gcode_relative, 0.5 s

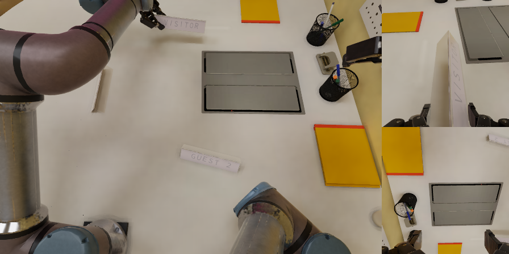R 374 -332 412, 46 3 -89, 0 100 4, 88. L 829 147 99, 1 -63 -78, -100 4 -4, 55. Camera 76 2 765, 39 2 -92, 2 -100 -1

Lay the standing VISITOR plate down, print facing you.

T2 G91 G1 X-0.6 Y2.0 Z-41.1 A0.0 B-0.2 C-0.2 S35.0
